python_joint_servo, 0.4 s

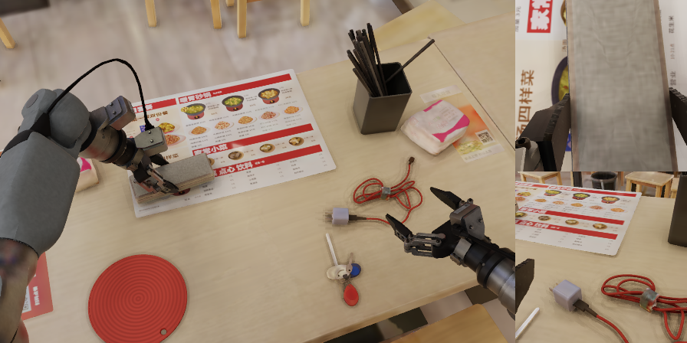R joints -101 63 73 132 40 -31 -26, 416 -341 146, 92 23 -30, 24 -97 -1, 100. L joints -23 -76 64 -34 -36 14 72, 675 29 29, 1 -48 -87, -100 -3 0, 58. Camera 62 59 959, 51 -18 -84, -33 -94 0
right.servo_j([-1.767, 1.103, 1.267, 2.306, 0.694, -0.539, -0.447])
right.gripper.move(0.100)
left.servo_j([-0.405, -1.327, 1.124, -0.599, -0.632, 0.244, 1.263])
left.gripper.move(0.058)

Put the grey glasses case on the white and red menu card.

left.servo_j([-0.405, -1.357, 1.180, -0.564, -0.681, 0.221, 1.238])
left.gripper.move(0.044)
